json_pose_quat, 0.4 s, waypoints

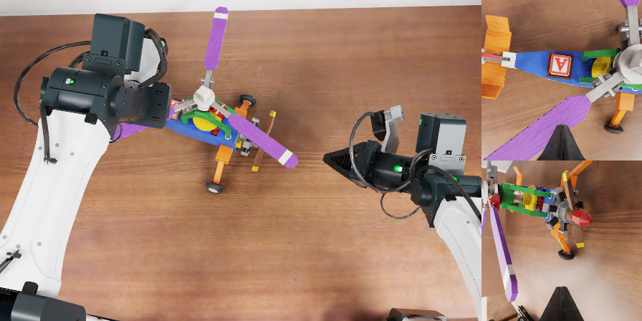R 301 -140 173, 42 76 -49, 0 -54 -84, 0. L 381 164 243, 44 -9 -89, -22 -98 0, 0. Camera 24 20 904, 36 0 -93, -3 -100 -1
{"right": {"position": [0.301, -0.140, 0.173], "rotation": [0.467, -0.858, 0.104, -0.188], "gripper": 0.000}, "left": {"position": [0.381, 0.164, 0.243], "rotation": [0.023, 0.967, -0.107, 0.230], "gripper": 0.000}}

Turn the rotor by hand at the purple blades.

{"left": {"position": [0.392, 0.171, 0.223], "rotation": [0.021, 0.971, -0.093, 0.219]}}
